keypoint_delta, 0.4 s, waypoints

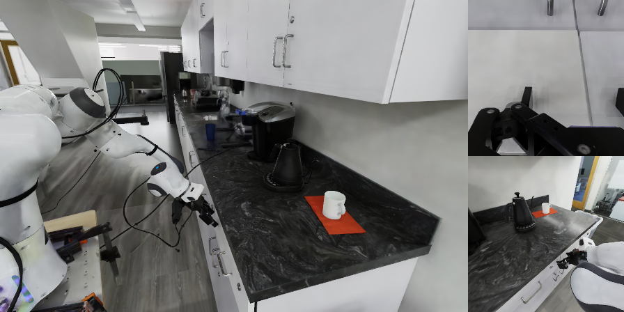R -81 626 837, 60 79 15, -25 1 97, 87. Camera 724, 0 36 93, 100 -1 0

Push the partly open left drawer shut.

R508494510506497501498496508
